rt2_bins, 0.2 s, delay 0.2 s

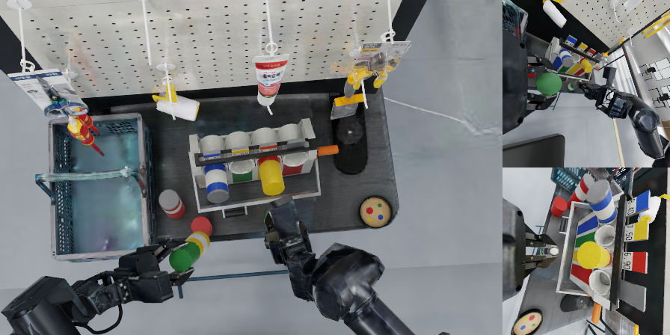R 506 -57 128, 62 18 -77, 27 -96 0, 15. L 418 133 266, 35 -69 -63, -93 -18 -32, 44. Camera 280 4 1603, 22 -1 -97, -4 -100 0

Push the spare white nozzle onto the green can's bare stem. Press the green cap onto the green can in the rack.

0 126 128 123 128 128 128 255 128 128 128 128 128 128 255
